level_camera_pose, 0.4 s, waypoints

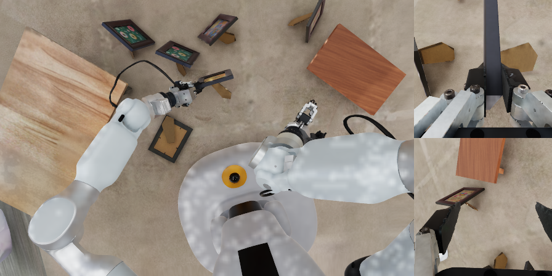R 291 757 -80, 49 80 36, -31 54 -78, 77. L -23 937 -1, 71 63 31, 28 15 -95, 13. Camera 1162, -1 98 -21, 100 1 0
R573689230549580536469554422077 L494734250571563531528515405013

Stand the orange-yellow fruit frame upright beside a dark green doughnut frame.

R573689230549580536469554422078 L488747250563566540525532409000
